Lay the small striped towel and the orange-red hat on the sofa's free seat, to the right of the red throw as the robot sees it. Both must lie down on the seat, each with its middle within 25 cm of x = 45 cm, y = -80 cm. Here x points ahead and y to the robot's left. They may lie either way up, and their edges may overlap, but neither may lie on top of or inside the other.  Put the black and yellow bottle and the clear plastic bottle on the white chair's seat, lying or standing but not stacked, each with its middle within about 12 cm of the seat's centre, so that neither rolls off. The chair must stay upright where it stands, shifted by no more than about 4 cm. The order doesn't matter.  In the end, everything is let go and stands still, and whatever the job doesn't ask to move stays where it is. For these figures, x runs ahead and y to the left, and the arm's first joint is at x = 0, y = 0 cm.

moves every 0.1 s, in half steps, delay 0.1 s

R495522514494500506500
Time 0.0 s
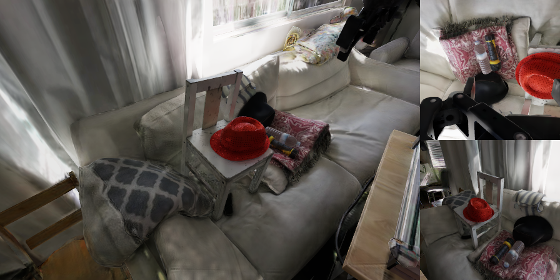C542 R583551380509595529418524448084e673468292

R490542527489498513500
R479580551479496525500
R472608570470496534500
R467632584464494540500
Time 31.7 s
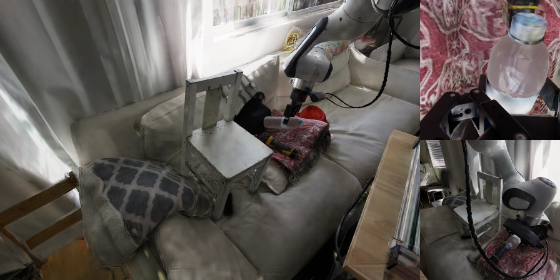C542 R589665462477595478436468430060e616517396

R507476480
R505474482
R505474484
R505474484
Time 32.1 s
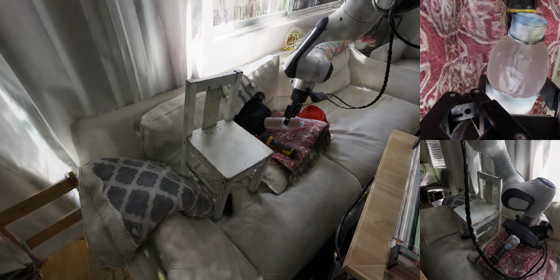C542 R589666461477595477435468431060e616517396

R505474486
R505474486
R503474488
R503476488
R503480488
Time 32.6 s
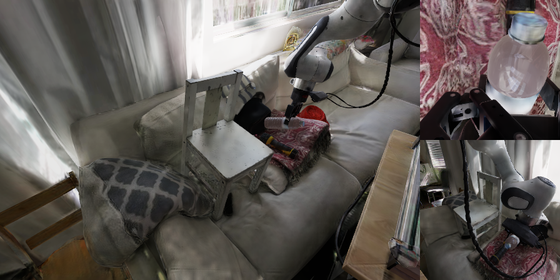C542 R590665460478595477436468430060e617516396

R503482490
R504486492
R504488494
R504490494
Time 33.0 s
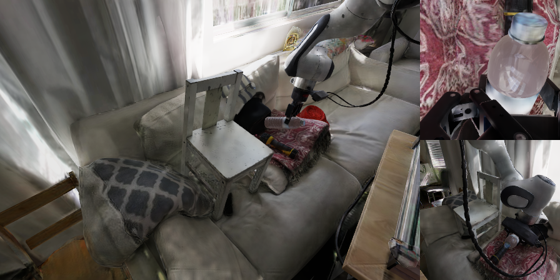C542 R590664460478595477436468430059e617514396

R502490496
R500492496
R500494498
hold
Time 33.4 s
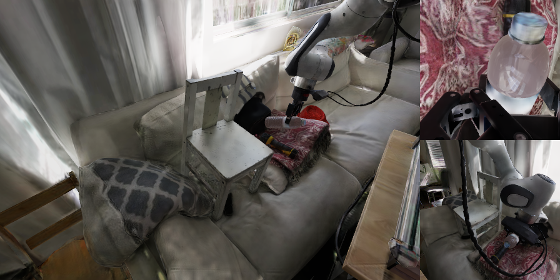C542 R590663459479595477437468429059e617514395

hold
hold
hold
hold
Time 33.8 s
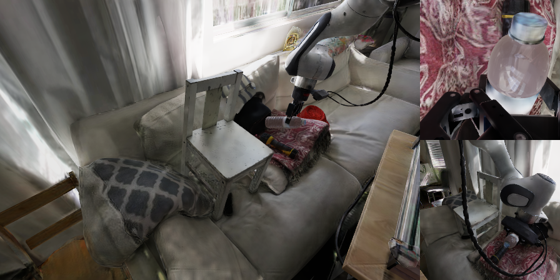C542 R590662459478595476436468430059e617513395

hold
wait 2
R502456492506492506490
R505412482511484509490
R510372473517476513490
